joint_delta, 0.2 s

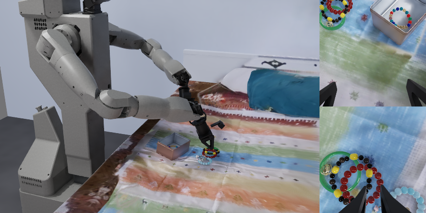R joints -59 -23 81 69 -93 -46 -32, 718 3 60, 39 17 -91, 42 -91 1, 19. L joints 46 62 -70 -106 43 37 27, 536 176 136, 24 -53 -81, -91 -43 1, 88. Camera 1062 -1649 880, -33 88 -34, 94 35 0

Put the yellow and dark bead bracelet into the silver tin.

R500500500500500500500501 L502500500500499499500501
